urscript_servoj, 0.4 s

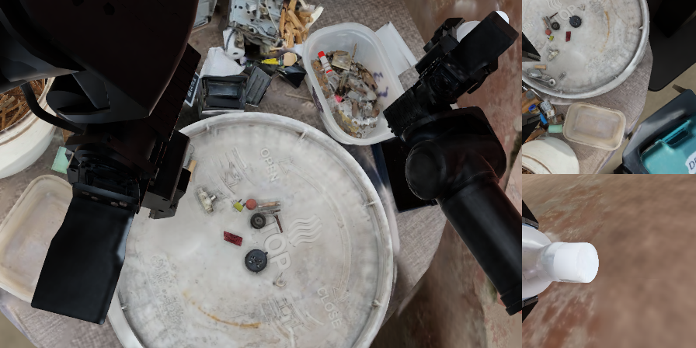R joints 4 -18 1 -80 -35 -8 -63, 410 -533 138, 36 -88 -30, -93 -38 -1, 63. L joints -111 27 -120 -108 -19 -49 -51, 330 65 317, -2 0 -100, 64 77 -1, 51. Camera 208 130 864, 16 -33 -93, -40 -88 24
servoj([0.0766, -0.3173, 0.0248, -1.4000, -0.6063, -0.1343, -1.0988]) # right
rq_move(105) # right
servoj([-1.9350, 0.4677, -2.0968, -1.8792, -0.3317, -0.8625, -0.8980]) # left
rq_move(133) # left

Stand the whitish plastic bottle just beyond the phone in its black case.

servoj([0.0009, -0.2857, 0.0650, -1.1731, -0.6042, -0.2734, -1.0360]) # right
rq_move(201) # right
rq_move(130) # left
